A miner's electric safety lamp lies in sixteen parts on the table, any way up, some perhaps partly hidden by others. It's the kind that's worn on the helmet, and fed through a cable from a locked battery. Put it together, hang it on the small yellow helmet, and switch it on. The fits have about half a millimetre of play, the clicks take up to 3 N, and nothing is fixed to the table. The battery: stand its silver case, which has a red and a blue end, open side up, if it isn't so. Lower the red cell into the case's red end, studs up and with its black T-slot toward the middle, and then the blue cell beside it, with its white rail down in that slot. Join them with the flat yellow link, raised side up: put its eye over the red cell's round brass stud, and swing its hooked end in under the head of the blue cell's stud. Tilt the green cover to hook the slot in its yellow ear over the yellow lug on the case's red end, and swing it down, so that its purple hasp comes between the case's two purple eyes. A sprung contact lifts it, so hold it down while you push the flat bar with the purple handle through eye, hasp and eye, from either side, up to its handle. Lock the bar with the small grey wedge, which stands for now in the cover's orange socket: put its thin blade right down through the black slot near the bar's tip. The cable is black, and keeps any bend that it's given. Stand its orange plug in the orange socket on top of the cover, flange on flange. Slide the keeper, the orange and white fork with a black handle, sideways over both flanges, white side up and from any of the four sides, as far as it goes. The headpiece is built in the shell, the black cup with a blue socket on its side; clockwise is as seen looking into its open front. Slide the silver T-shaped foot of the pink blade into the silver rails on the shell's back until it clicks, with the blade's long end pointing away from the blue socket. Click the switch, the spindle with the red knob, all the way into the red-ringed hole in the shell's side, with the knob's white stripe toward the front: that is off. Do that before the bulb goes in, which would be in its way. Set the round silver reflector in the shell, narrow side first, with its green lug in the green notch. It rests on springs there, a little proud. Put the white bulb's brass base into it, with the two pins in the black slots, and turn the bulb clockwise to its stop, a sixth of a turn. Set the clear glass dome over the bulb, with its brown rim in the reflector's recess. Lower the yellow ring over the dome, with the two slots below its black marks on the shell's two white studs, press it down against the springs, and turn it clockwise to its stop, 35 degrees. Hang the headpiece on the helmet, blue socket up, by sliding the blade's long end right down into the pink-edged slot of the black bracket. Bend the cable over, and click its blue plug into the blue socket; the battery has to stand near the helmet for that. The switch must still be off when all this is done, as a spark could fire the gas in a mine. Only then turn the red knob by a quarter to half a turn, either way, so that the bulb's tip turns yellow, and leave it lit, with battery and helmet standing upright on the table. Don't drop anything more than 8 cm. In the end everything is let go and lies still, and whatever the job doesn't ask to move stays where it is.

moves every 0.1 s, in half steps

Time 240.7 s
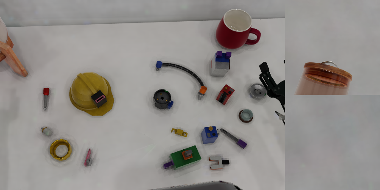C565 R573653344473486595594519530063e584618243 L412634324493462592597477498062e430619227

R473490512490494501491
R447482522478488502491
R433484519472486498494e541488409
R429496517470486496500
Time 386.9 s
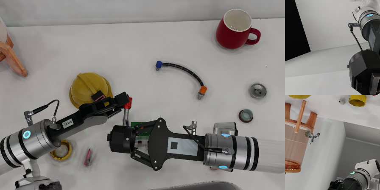C565 R488634291401500511490527404018e591616236 L492621306590476536516596524015e409600245

L499504486
L499504486
L499504484
L499504484
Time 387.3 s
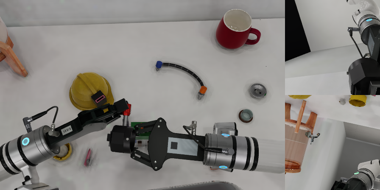C565 R488634291401500511490527404018e591616236 L492622303590475536516596524015e408601243

L499504484
L499504484
L499506484
L499506484
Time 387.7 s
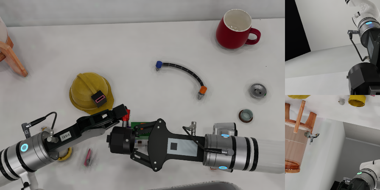C565 R488634291401500510490527404018e591616236 L492623301590475536516596525015e407601241

R502498504 L501504482
R502498504 L501504482
L501504486
L499504490
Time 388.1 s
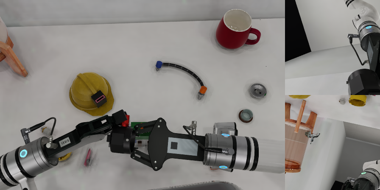C565 R488633291401500511490527404018e591616236 L492623298590475536517596525015e406601240

L500504496e499504490
L502502502e502504494
L502502504
hold
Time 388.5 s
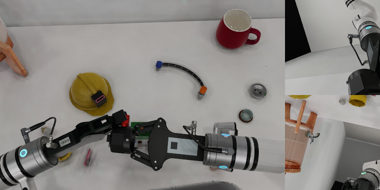C565 R488634291401500511490527404018e591616236 L492623299590475536517596524015e407602239

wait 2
L500502500498502500517
L500502500498500500517
L500500500500500500513
R498502496
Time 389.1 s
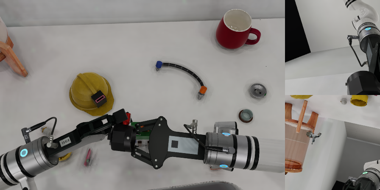C565 R488633292401500512489527404018e591616236 L492623298590476536516596524030e407602239

R498502496
R498502496
R500502496
L475506490
L450512480
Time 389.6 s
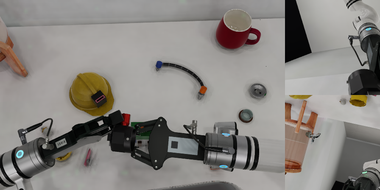C565 R488633292401500511489527404018e591616236 L489624297590475535517596524030e406601239

L449518512496490506529
L458514549495482510529
L469508568495478510519
L479510572495478512500
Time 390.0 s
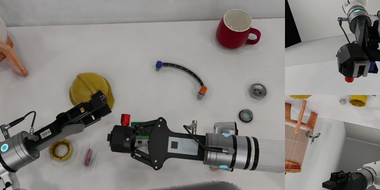C565 R488633292401500511489527404018e591616236 L481627307587483547508597522058e404599237

L483510571495480512500
L487506545498488506500
L485506543496488506500
L480512558495482508500
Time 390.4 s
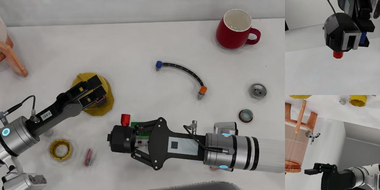C565 R488633291401500511489527404018e591616236 L478629318582490557499598519059e402598238

L473510570493478511500
L483508541494488506500
L481508540494488506500e498500496
L474516556493482509500e500502496
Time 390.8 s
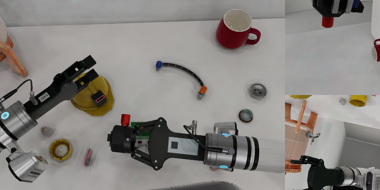C565 R488633291401500511489527404018e591616236 L474631329575497566492599513059e401596238

L469520563491480511500
L483512537494488506500
L479510538494488506500
L468520551488482507500
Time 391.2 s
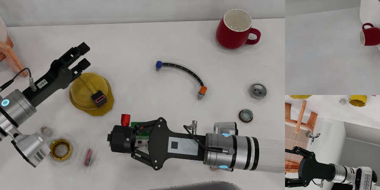C565 R488633291401500511489527404018e591616236 L469635338567506574485599506059e401596239

L462520559487478509500
L462526553485480509500
L458530549485480509500
L461526543486482507500
